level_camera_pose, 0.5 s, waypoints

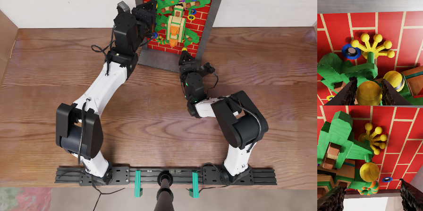R 105 726 480, -11 9 99, 9 99 -8, 56. L -24 516 546, 42 1 91, 4 -100 -1, 23. Camera 873, -1 94 34, 100 1 0
R526681370489509599509599492056 L494629387542501591504400499023

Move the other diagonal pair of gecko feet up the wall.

R526681372490509599510599492056 L494629387542501591504400499012
